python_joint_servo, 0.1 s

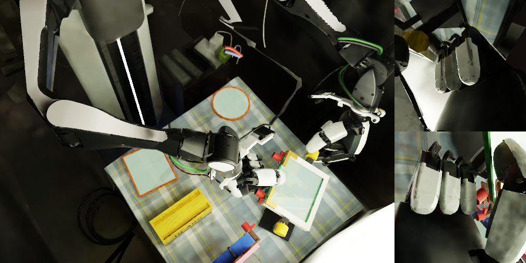R joints -1 -99 97 3 -73 98, 553 61 134, 88 39 -29, 26 12 96, 6, tips 45 87 64, 45 56 69, 24 75 6, 38 73 -9, 50 73 -26. L joints 15 -78 129 -31 60 14, 553 179 121, 20 -97 -11, 43 19 -88, 25, tips 38 -97 71, 39 -45 74, 23 -73 11, 38 -72 -3, 48 -73 -18. Camera 631 -245 924, -34 26 -90, 61 79 0
right.servo_j([-0.018, -1.737, 1.691, 0.055, -1.266, 1.704])
right.gripper.move(0.006)
right.move_thumb(0.045, 0.087, 0.064)
right.move_index(0.045, 0.056, 0.069)
right.move_middle(0.024, 0.075, 0.006)
right.move_ring(0.038, 0.073, -0.009)
right.move_little(0.050, 0.073, -0.026)
left.servo_j([0.257, -1.359, 2.246, -0.550, 1.043, 0.244])
left.gripper.move(0.025)
left.move_thumb(0.038, -0.097, 0.071)
left.move_index(0.039, -0.045, 0.074)
left.move_middle(0.023, -0.073, 0.011)
left.move_ring(0.038, -0.072, -0.003)
left.move_little(0.048, -0.073, -0.018)

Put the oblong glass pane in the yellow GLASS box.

right.servo_j([0.000, -1.625, 1.498, 0.039, -1.281, 1.772])
right.gripper.move(0.000)
left.gripper.move(0.000)
